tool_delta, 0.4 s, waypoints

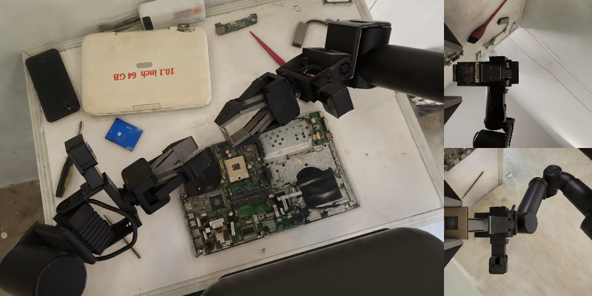R 13 597 197, -82 3 -58, -43 -70 57, 37. L -44 594 158, 82 0 57, 41 -71 -58, 51. Camera 755, 0 96 27, 100 0 0

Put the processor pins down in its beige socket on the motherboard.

R499503505498501500494 L500501501500500500499
